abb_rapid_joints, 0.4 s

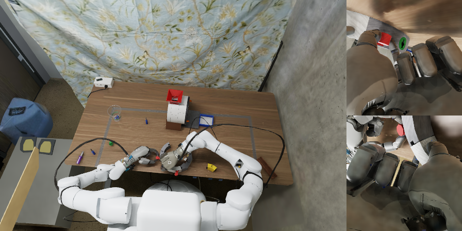R joints -7 -37 -71 -102 -120 54 -46, 350 70 37, 35 36 -87, 64 -76 -6, 21, tips -34 -157 232, -32 -188 233, -9 -152 134, 12 -153 130, 32 -157 124. L joints 31 69 80 -90 11 -36 41, 387 122 32, -4 -75 -66, 98 -17 14, 16, tips -51 155 225, -51 183 227, -23 155 127, -2 156 126, 18 164 119. Camera -106 5 1329, 54 2 -84, 6 -100 1
T_ROB_R: MoveAbsJ [-7.4,-36.8,-70.9,-102.0,-120.3,54.4,-45.7], vmax, fine, tool0;
T_ROB_R: g_MoveTo 20.7;
T_ROB_R: Set_thumb [-33.8,-157.0,232.3];
T_ROB_R: Set_index [-32.4,-188.4,233.2];
T_ROB_R: Set_middle [-9.4,-151.7,133.9];
T_ROB_R: Set_ring [12.0,-153.3,129.6];
T_ROB_R: Set_little [31.9,-156.6,123.7];
T_ROB_L: MoveAbsJ [31.3,68.9,79.6,-89.6,10.6,-36.4,40.5], vmax, fine, tool0;
T_ROB_L: g_MoveTo 15.8;
T_ROB_L: Set_thumb [-50.9,155.5,225.1];
T_ROB_L: Set_index [-51.4,183.2,227.0];
T_ROB_L: Set_middle [-23.0,155.4,127.5];
T_ROB_L: Set_ring [-2.0,156.2,125.9];
T_ROB_L: Set_little [18.4,164.2,119.5];

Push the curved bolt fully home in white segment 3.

T_ROB_R: MoveAbsJ [-7.3,-36.8,-70.9,-102.1,-120.3,54.3,-45.5], vmax, fine, tool0;
T_ROB_R: g_MoveTo 0.0;
T_ROB_L: MoveAbsJ [31.9,69.5,79.4,-90.4,10.2,-35.6,41.1], vmax, fine, tool0;
T_ROB_L: g_MoveTo 0.0;
T_ROB_L: Set_thumb [-51.3,154.8,225.3];
T_ROB_L: Set_index [-51.1,182.3,226.8];
T_ROB_L: Set_middle [-23.0,155.3,127.6];
